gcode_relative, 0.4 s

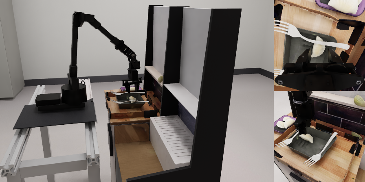R 264 59 59, 2 2 -100, 97 24 3, 36. Camera 45 -1062 451, 20 92 -33, 98 -21 0

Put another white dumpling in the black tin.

G91 G1 X7.7 Y19.4 Z1.7 A1.5 B-2.0 C15.8 S35.8
